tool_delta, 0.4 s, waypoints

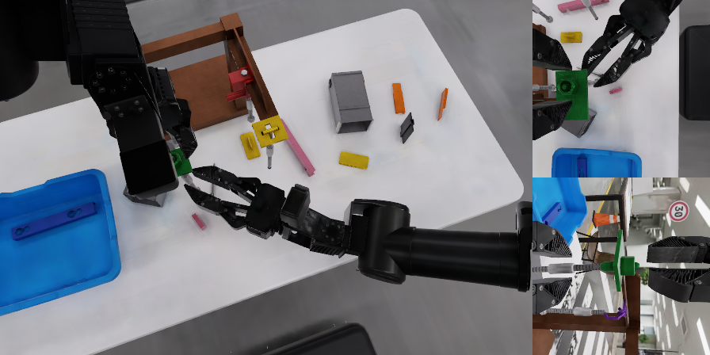R -122 621 223, -92 1 40, 40 0 92, 24. L -141 507 228, 0 100 -1, -95 0 -32, 35. Camera 817, 0 94 35, 100 0 0

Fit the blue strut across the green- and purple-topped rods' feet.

R499488449498489497517 L492532492501497485511
